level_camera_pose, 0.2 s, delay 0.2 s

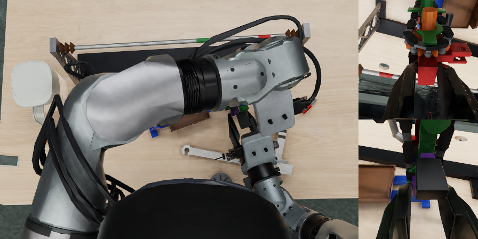R 112 744 144, -29 24 93, 95 -3 31, 24. L 97 590 186, -8 96 25, -95 0 -32, 20. Camera 821, 0 98 18, 100 0 0
R528686286471524593595497531024 L524648297492596525405500468020

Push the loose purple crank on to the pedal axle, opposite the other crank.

R528686286471524592595497531043 L524648297491596525405500468000
